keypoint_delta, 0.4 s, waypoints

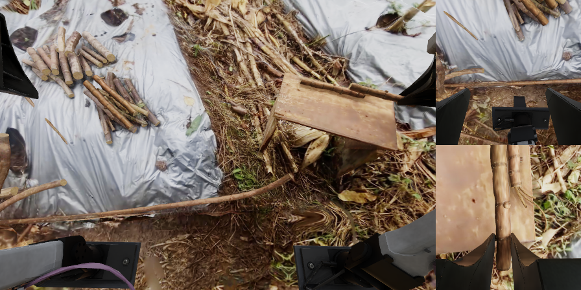R 460 381 311, -59 73 34, 42 -8 90, 18. L -353 247 219, -1 88 48, 100 1 0, 87. Camera 553, 0 90 43, 100 0 0

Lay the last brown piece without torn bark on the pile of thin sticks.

R446487494510496527495498494 L500500500
